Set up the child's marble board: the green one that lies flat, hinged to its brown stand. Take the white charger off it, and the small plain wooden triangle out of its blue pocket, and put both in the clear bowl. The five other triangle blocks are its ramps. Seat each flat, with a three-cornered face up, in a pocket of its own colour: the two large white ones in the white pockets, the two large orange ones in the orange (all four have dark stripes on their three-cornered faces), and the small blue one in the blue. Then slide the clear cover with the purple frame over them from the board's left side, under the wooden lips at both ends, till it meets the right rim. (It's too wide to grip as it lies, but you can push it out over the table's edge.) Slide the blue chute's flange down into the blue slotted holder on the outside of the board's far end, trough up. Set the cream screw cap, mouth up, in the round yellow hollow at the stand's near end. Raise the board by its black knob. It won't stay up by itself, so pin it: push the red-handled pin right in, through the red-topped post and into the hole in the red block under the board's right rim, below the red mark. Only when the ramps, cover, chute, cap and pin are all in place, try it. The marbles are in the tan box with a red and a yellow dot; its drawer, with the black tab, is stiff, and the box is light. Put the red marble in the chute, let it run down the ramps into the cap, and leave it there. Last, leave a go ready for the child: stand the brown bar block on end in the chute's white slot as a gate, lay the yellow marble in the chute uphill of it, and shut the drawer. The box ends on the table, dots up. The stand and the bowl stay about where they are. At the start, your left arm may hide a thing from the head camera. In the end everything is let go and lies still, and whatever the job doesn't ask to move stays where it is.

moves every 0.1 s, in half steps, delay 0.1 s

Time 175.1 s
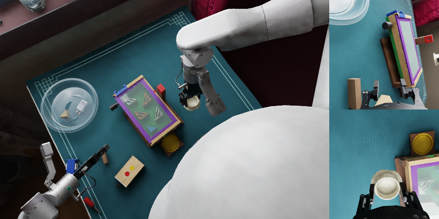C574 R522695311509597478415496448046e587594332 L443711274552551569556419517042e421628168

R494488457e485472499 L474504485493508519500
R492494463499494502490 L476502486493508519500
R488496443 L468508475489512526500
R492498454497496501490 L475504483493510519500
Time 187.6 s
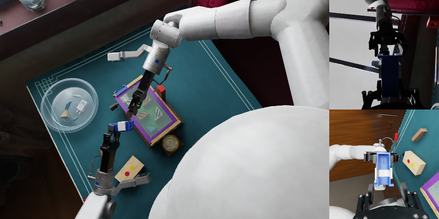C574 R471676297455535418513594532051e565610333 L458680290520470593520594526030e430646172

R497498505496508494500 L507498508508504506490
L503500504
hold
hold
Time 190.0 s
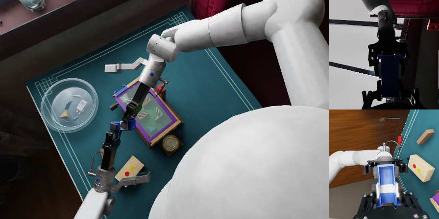C574 R466680288453533418516594529038e561611333 L459680291523467592518594529030e431648174

R497500501500500500490
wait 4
L500498500500500500514
L500498500500500500513
L500500500500500500509
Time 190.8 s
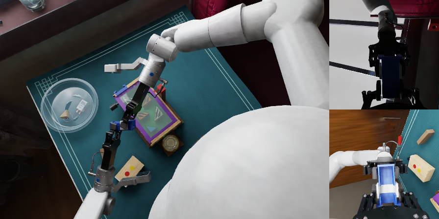C574 R466680288453533418516594529038e561611333 L460680291523466591518594530041e431648174

L497504501
L497506501
L497506501
L496506498
L496506498
L496506498
L491514478
L487522458
L486532442493494492472
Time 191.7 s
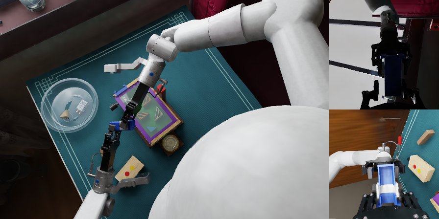C574 R466680288453533418516594529038e561611333 L458680288523465591518593531042e431648173

L484536437491488482472
R496510518513508495490 L490534444490484475483
R489518537527514491490 L491534455489482472500e537504465
R490510539527514491490 L495530460490482471500e543508463
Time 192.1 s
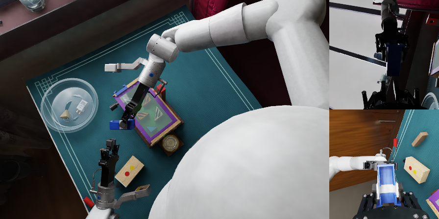C574 R465682291451540422520592535038e562609333 L455685278510467594528591529015e433645168

R490508533523512494490 L491528460491480469500
R492510530521510494490e521498502 L492526458491480469500
R490510529519510494490e523506502 L493526459491480469500
R489508526516512494490 L495526460491480469500e544498466
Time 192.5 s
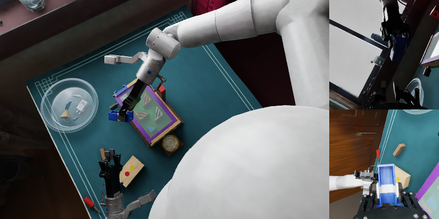C574 R463685298448556436529583548038e565605334 L452690270489473596544585529015e440646161

R491510527519512494490 L494526462491482469500e550496462
R490508529521512493490 L492528458490480471500
R490508529521512493490e515510501 L492526458492480471500
R491508527519510494490e515522501 L493526459493480470500
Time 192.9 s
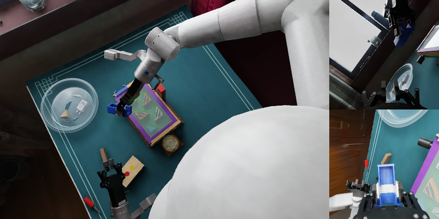C574 R461688304446568450538573557038e566603334 L450695262470483594558575532015e448645155

R490512524516512494490 L493526461491482469500e545484467
R492514525519512494490 L493524459491482469500e552480463
R490510524519510494490e501516498 L491526455490478471500
R489510526520510492490e503526499 L493526459490480471500
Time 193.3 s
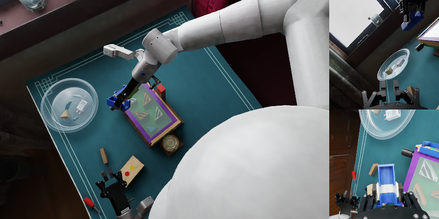C574 R459691311446577466547561563038e567605334 L448700254454497589569562538015e455642149

R489512522519512494490 L495524460491482469500
R490512520519510494490 L495524460493482470500e537474474
R489512522519508494490e493528496 L495526460493482470500e543472472
R488510525519510494490e494538495 L491526455491480469500
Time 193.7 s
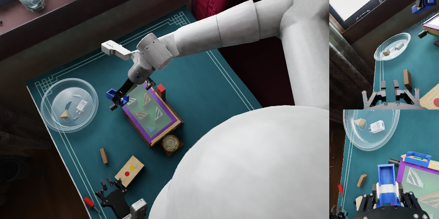C574 R457693317448584483556548568038e566609333 L446705246444513582576548545015e460638145

R489516517516512494490 L493524459490482471500
R490516520519510494490 L495522460492482471500
R490514520520510492490e481532493 L495522460493482470500e510470485
R490512524520510492490e483542489 L495524460491482469500e507468486
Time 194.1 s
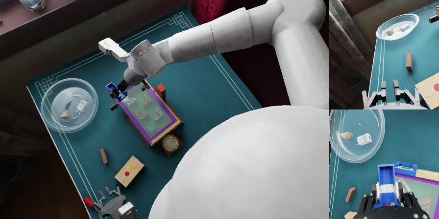C574 R455696323452588501564534569038e563613332 L444710238437531571577533554015e462632142

R489516517516512494490 L493522459490480471500
R489516522517512493490 L494522462492482471500
R489516522518510491490 L494522462492484471500
R489516523520510492490e472536484 L495522460493484470500
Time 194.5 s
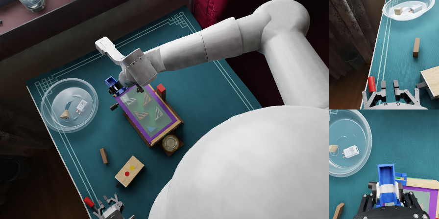C574 R453699330459589519572519566038e557620330 L442715229437552558574517565015e461626139

R489514523521510494490e473540482 L494522462493482470500
R492524512513508495490 L495518464493484474500
R494522513512506495490 L496514471493488479500
R497520512509506495490 L496514476494490481500
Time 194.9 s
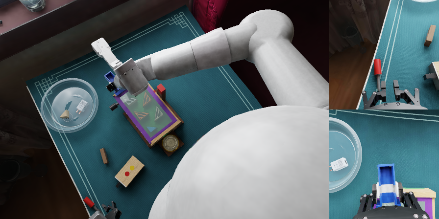C574 R452702334464587532577509564038e552624328 L441719222441565548568507573015e457621139

R496512503 L498508486498496490500e469490509
R499512502504502497490 L499506488499496493500e466492510
R499514506 L500510487495496491500
R497516505504502497490 L499506488496496489500
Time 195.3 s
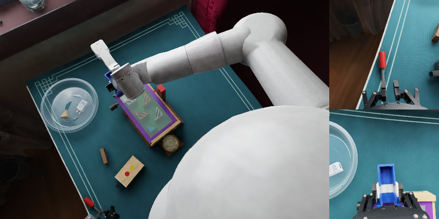C574 R451705336466587537578504562038e549625326 L440721219445572543564503577015e451618141

R499516506505502498490 L498508486496494489500
R498516504505502498490 L498508486497494492500
R501516503 L500508487497496492500e463492516
R500510500 L500504491498498495500e466494515
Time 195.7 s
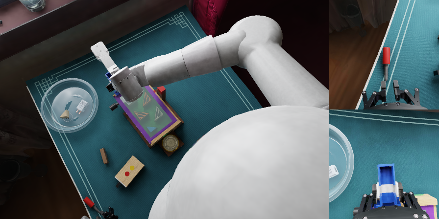C574 R451707337468586540579502561038e547626325 L440722216448576539561500580015e448616141

R500504500
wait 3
R499502497
R498504495
R497506496
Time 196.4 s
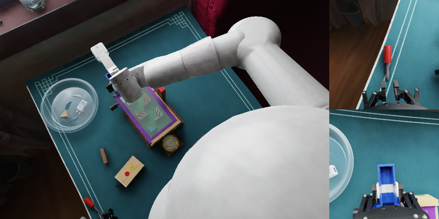C574 R450708337468586540579502561038e547627325 L440723216449577539560500580015e444616143

R501508498
R500508500
R500510500
R500508500
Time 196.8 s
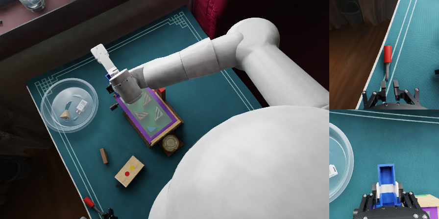C574 R450709337468586540579501561038e546627324 L440723216449577539561500580015e444616143

R501508498
R500512500
R500516500
R502512501
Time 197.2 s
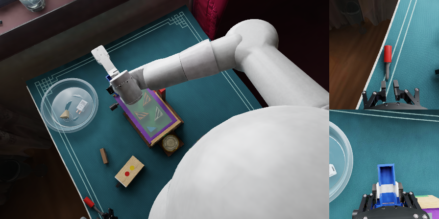C574 R450712336468586540579501561038e546628324 L440723216449577539561500580015e444616143

R502510501
R500514500
R500512500
R500512500
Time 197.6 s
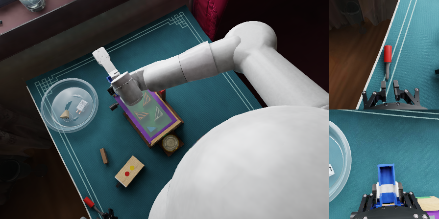C574 R450714336468586540579501561038e546629323 L440723216449577539561500580015e444616143

R500514500
R502512501
R502512501
R500514500
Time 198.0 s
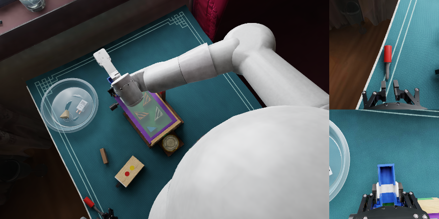C574 R450716336468586540579501561038e545630323 L440723216449577539561500580015e444616143

R500512500
R500500500
R500500500
hold
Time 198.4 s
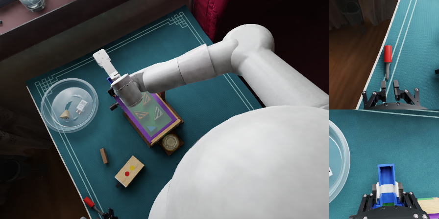C574 R450716336468586540579501561038e545630322 L440723216449577539561500580015e444616143

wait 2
R500498500
R500494500
R500494500
R499494502499498497490
R499500502
R497506501
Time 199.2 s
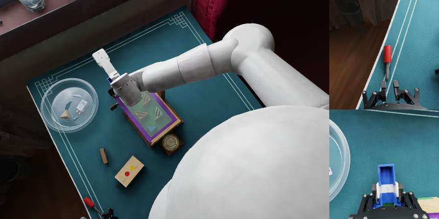C574 R450716336469586539579501561038e544630322 L440723216449577539561500580015e444616143

R498510499
R500512500
R503512499
R504510500
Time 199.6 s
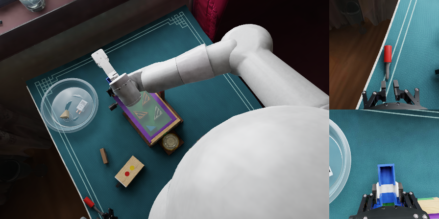C574 R449717337468586540579501562038e544630322 L440723216449577539561500580015e444616143

R505510498
R505510498
R505510498
R505510498
R505510498
R505510498
R505506498
R505502498
R503502499
R499504502498498499490
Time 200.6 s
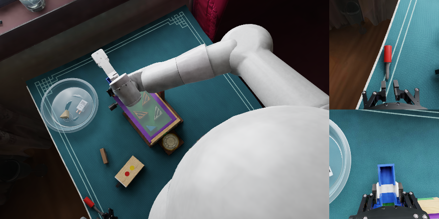C574 R449716337468586540579501561038e544630322 L440723216449577539561500580015e444616143

R499508502
R502512501
R502510501
R504510500
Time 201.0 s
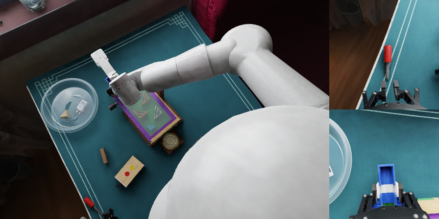C574 R448717337468586539578501562038e543630322 L440723216449577539561500580015e444616143

R504508500
R505508498
R505508498
R505508498
R505508498
R505508498
R503504499
R500498500
R502498501501500498514
R502500501500500500511
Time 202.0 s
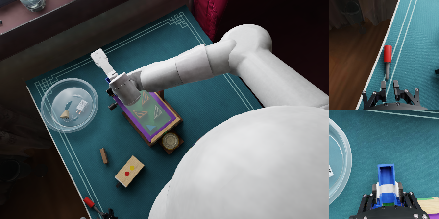C574 R448717337468586539578501562039e543630322 L440723216449577539561500580015e444616143

R502502501500500500507
hold
hold
hold
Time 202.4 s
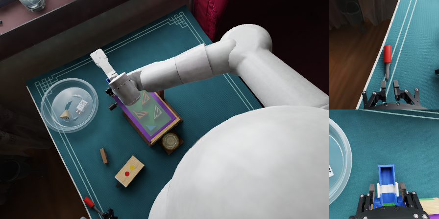C574 R448717337468586539578501562047e543630322 L440723216449577539561500580015e444616143

R497498505
R494498508
R493496505
R495496502
R497496501
